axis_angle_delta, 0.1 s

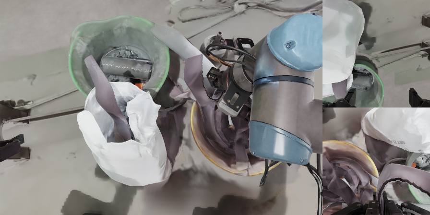R 543 -194 587, 11 9 -99, 49 86 13, 8. L 376 371 615, 46 3 -89, -2 100 3, 88. Camera 355 -53 1120, 24 4 -97, 7 -100 -3

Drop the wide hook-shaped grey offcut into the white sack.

right position: -0.9 10.8 5.3; rotation: 0.34 -0.11 -0.94 15.6; gripper: 0.0
